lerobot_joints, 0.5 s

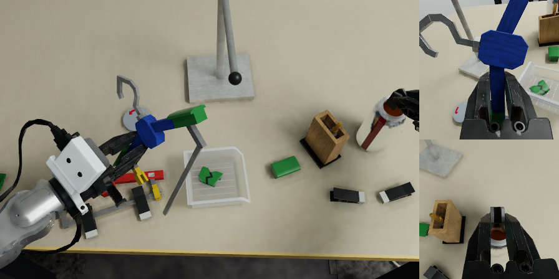R joints -57 -66 46 51 58 16 52, 411 -288 145, 75 44 -49, 50 -86 -1, 14. L joints -66 75 -102 -4 -69 -38 -5, 341 96 144, 67 -73 -10, -73 -65 -21, 14. Camera 68 -2 670, 46 0 -89, 0 -100 0
{"right_j1.pos": -56.9, "right_j2.pos": -66.1, "right_j3.pos": 46.1, "right_j4.pos": 51.2, "right_j5.pos": 58.4, "right_j6.pos": 16.3, "right_j7.pos": 51.9, "right_grip.pos": 17, "left_j1.pos": -65.6, "left_j2.pos": 74.9, "left_j3.pos": -101.8, "left_j4.pos": -3.6, "left_j5.pos": -69.2, "left_j6.pos": -38.2, "left_j7.pos": -4.6, "left_grip.pos": 17}

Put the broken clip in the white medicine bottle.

{"right_j1.pos": -57.8, "right_j2.pos": -65.9, "right_j3.pos": 46.4, "right_j4.pos": 52.9, "right_j5.pos": 57.9, "right_j6.pos": 15.5, "right_j7.pos": 52.8, "right_grip.pos": 0, "left_j1.pos": -66.0, "left_j2.pos": 74.7, "left_j3.pos": -102.1, "left_j4.pos": -4.0, "left_j5.pos": -68.6, "left_j6.pos": -37.4, "left_j7.pos": -4.1, "left_grip.pos": 0}
